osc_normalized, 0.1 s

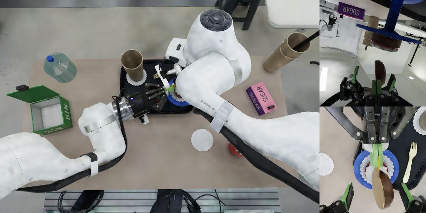R 585 -104 175, -4 10 -99, 91 40 0, 87. L 563 -53 178, 41 -91 -1, 87 39 -31, 2. Camera 314 -17 875, 25 1 -97, -1 -100 -1

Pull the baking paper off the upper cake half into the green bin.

[0.000, 0.000, 0.000, 0.000, 0.000, 0.000, -1.00, 0.000, 0.000, 0.006, -0.105, 0.240, 0.002, 1.00]
